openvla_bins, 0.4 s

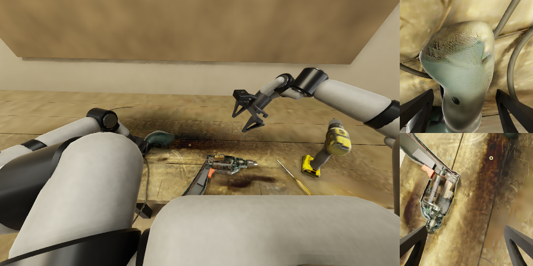R 159 -43 523, -54 67 51, -24 -70 67, 89. L -293 84 620, 5 53 85, -95 -23 20, 73. Base. Camera 535, 1 -69 -72

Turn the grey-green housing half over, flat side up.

128 128 128 128 128 128 252 129 130 132 128 128 128 209 128 128 128
